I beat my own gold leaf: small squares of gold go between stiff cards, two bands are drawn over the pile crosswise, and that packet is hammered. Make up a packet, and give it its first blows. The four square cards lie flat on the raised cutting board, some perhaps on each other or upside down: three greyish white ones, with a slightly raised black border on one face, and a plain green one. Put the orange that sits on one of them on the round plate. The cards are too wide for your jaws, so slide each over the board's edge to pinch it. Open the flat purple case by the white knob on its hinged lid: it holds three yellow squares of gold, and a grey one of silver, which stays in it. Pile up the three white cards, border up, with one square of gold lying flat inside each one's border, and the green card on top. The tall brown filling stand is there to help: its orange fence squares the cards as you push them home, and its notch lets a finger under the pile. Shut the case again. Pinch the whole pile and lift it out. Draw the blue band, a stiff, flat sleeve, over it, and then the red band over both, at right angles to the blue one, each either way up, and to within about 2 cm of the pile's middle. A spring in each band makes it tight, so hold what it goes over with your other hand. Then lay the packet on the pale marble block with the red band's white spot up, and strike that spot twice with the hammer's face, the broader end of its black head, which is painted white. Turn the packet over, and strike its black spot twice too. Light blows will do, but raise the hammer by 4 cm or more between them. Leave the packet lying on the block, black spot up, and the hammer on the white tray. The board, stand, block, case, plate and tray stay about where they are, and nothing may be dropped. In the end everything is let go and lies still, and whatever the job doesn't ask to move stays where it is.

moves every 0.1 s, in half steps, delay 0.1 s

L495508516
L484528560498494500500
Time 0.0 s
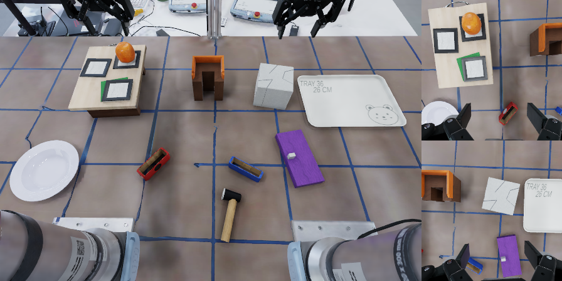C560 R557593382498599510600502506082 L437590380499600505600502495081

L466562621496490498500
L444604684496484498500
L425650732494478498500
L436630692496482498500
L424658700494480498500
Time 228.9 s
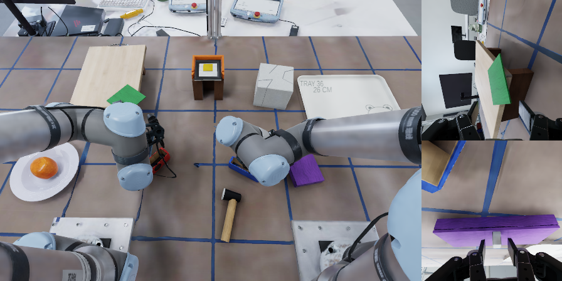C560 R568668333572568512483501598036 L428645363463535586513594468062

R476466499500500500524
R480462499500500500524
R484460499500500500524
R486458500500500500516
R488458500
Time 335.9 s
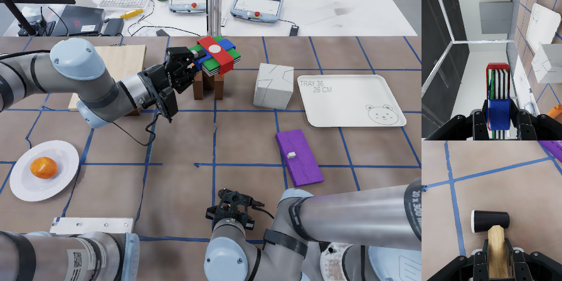C560 R516677290513587548596500474025 L497600372582501557499600501030

hold
R500496500
R500494500
R500484500
R500474500
R498464500
R498456502
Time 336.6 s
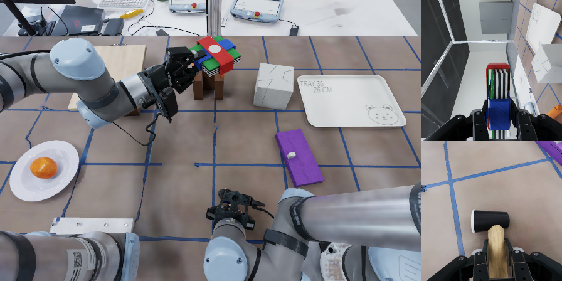C560 R516676290514587548596499474025 L497600372582501557499600501030

R498454502
R498454502
R496460502
R496466502
R496476502
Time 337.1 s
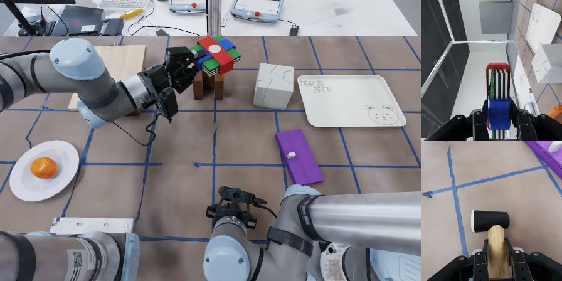C560 R516670290514587548596499474025 L497600372582501557499600501030

R496484500
R496490500
R498492500
R498494502
R498494502
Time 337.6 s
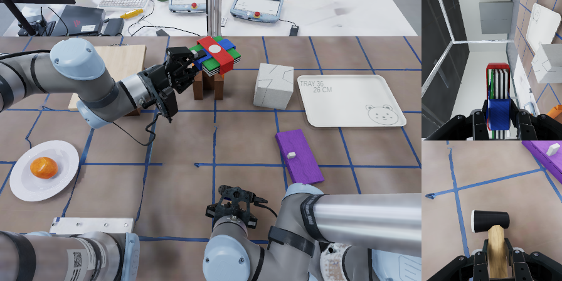C560 R516668290514587548596499474025 L497600372582501557499600501030

R498496502
R498496502
hold
hold
hold
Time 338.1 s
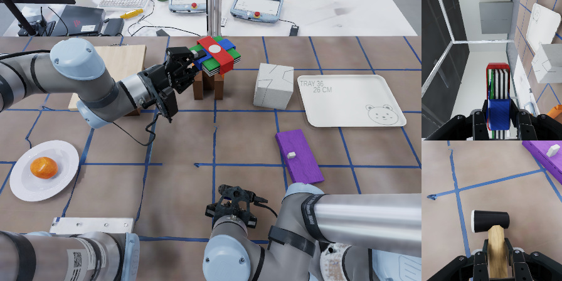C560 R516668290513587548596500474025 L497600372582501557499600501030

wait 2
R502502502498502500490
R506506512494508500490
R511512526486516498490
R517516543476528497490
R526518559466540497490
R538516571456550497490
R551512584448562500490
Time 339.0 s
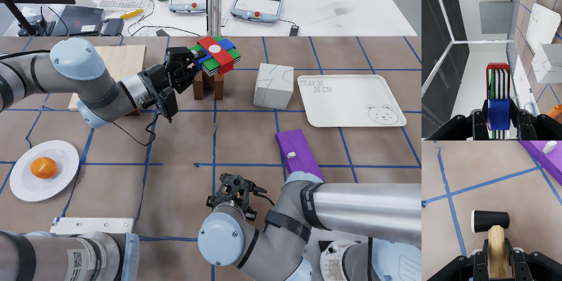C560 R518669295519590539593496464025 L497600372582501557499600501030

R563502590440572504490
R575490594436584510490
R583472597431592516490
R589452597429600522490
R593430595429606528490
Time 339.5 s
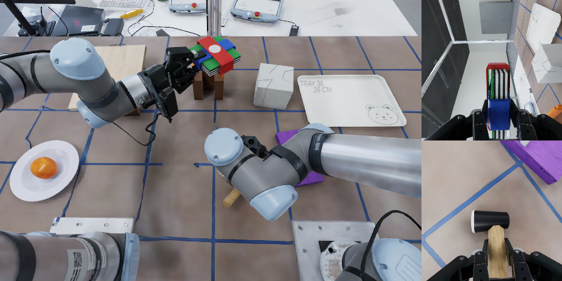C560 R527669309524597500574481435025 L497600372582501557499600501030

R595410595431610534490
R597390593435614538490
R597374593441614542490
R595364593447612544490
R593358593455608545490
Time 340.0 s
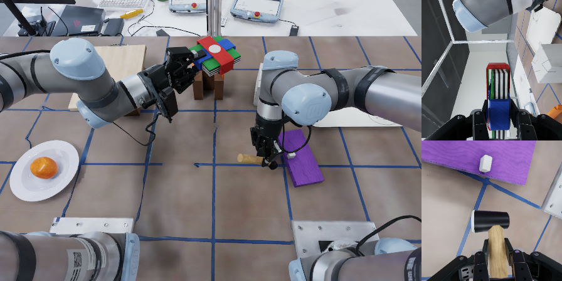C560 R542656323496591459534463414025 L497600372582501557499600501030

R591358589461602543490
R587366583469592539490
R580378573475580535490
R566398560481566527490
R551424544485548522490
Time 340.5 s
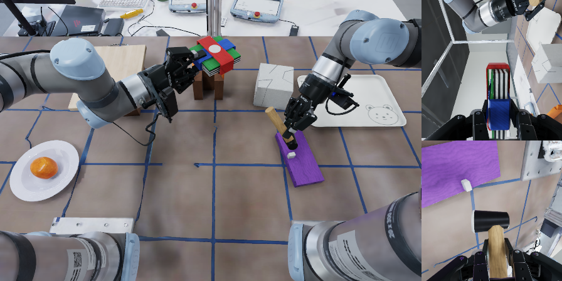C560 R555636336455577455499449414025 L497600372582501557499600501030

R531450529492532514490
R517472517496518508490
R508486508498510504490
R504494504
R500496502
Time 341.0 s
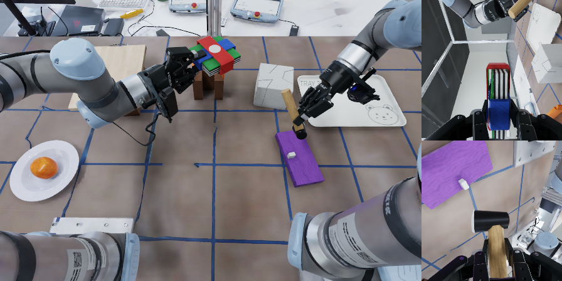C560 R560629340442571460489444418025 L497600372582501557499600501030

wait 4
R500498502498500502490
R498492510494502504490
R497484520488504508490
R495474536480508513490
R494464552469514517490
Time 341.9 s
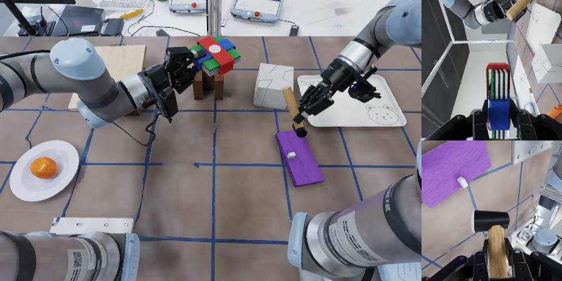C560 R560627341440569460488442419025 L497600372582501557499600501030

R494454570461518523490
R495446588453524527490
R497440604445526528490
R498438620437530530490
R502438636431534532490
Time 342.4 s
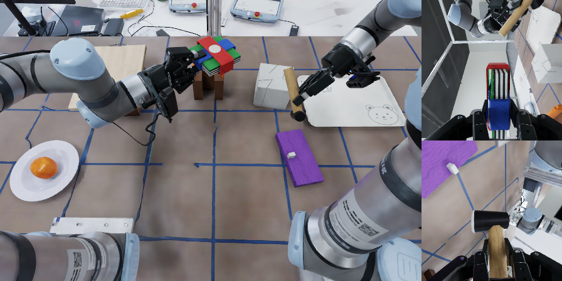C560 R559620352429552454489426434025 L497600372582501557499600501030

R507442650427536532490
R513450662423538534490
R519460671419538531490
R522472677417538531490
R526486679417538529490
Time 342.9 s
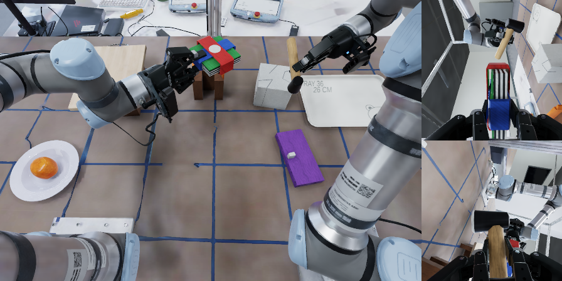C560 R560611374414521454494405468025 L497600372582501557499600501030

R530500677417538525490
R533514671419536523490
R535528661421534521490
R535538649425530520490
R534544633431526516490
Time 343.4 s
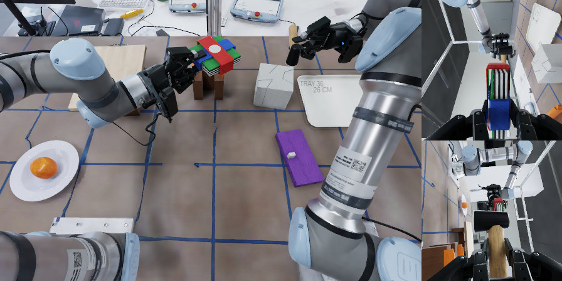C560 R564611400405492469505401510025 L497600372582501557499600501030

R530548615438522514490
R525546595448518510490
R522542575458514509490
R514534552470510507490
R511524534480506505490
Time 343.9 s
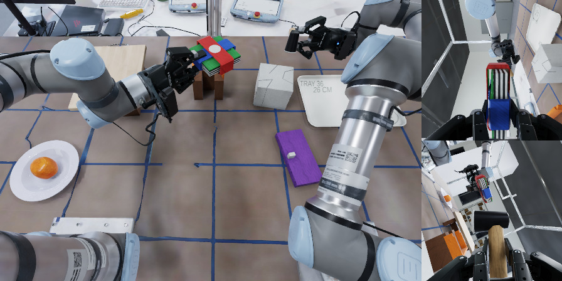C560 R568616417403479485514409538025 L497600372582501557499600501030

R505516518488504504490
R504510510494502502490
R502506504
R502504502
R502504500
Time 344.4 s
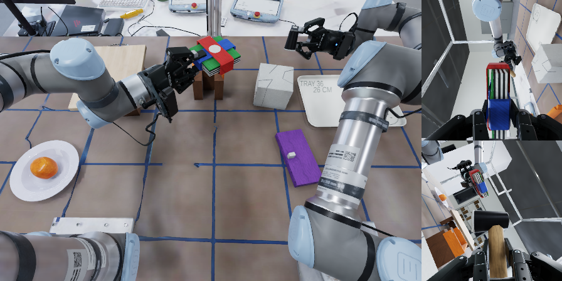C560 R569618420403477489516412544025 L497600372582501557499600501030

R502504500
hold
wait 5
L504502502
L514506512500496500490
L529516529500490500490
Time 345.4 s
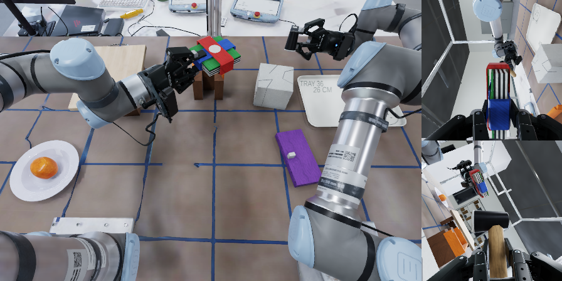C560 R570619421404476489517412544025 L497600372582501557499600501030

L549526546500486500490
L568538558500480500490
L588552565500476498490
L606564565500472498490
L620574560500468498490
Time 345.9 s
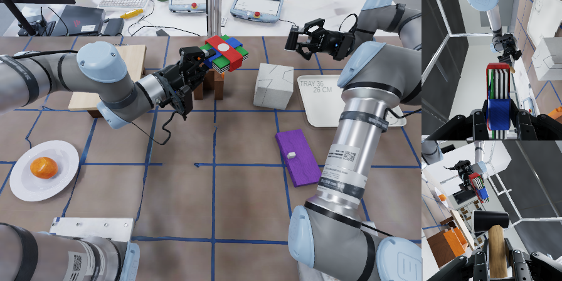C560 R570619421404476489517412544025 L505605379577501563499600500030

L629584548500466498490
L633590532500466498490
L630592516500468500490
L622590500498470500490
L606584489498472500490
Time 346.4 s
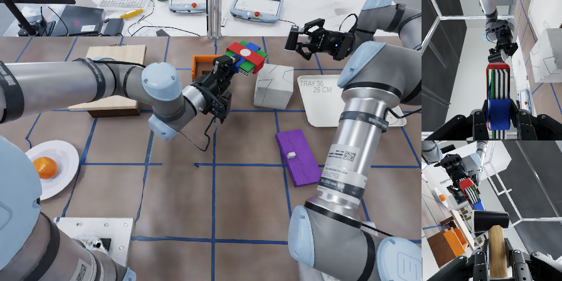C560 R570619421404476489516412544025 L523617386566500576500600500030

L589572483500478500490
L565554482500482500490
L542536487500490498490
L524520491500494500490
L512510496
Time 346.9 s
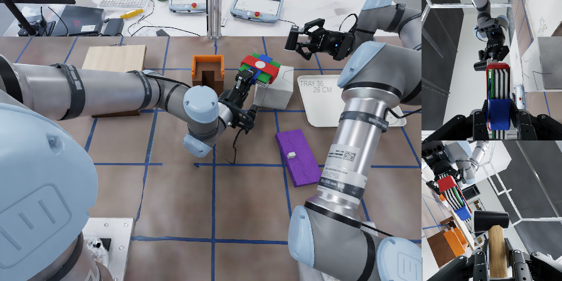C560 R570619421404476489516412544025 L535627384557501582500600500030

L506504498
hold
hold
hold
hold
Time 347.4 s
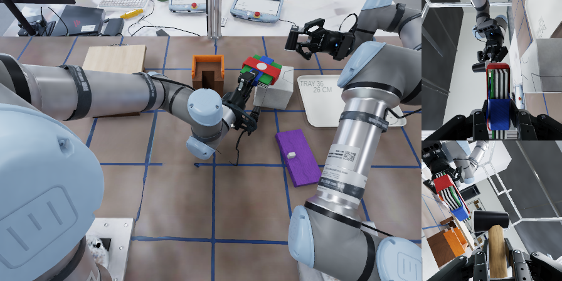C560 R570619421403476489516412544025 L537628384556501583500600500030

hold
L524512511500496500490
L577540526500490500490
L629572534500482500490
L643584531500480500490
L615570522500484500490
L578550510500490500490
L542530503
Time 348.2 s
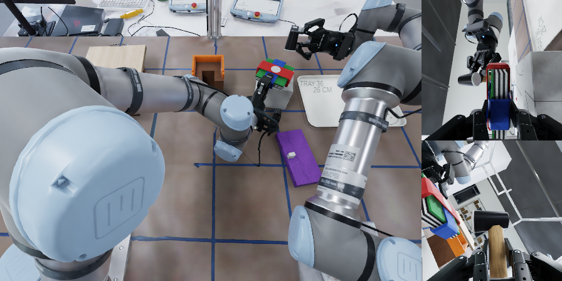C560 R570619421403476489516412544025 L552636388550500587500600500030

L520516501
L510508500
L504502500
hold
hold
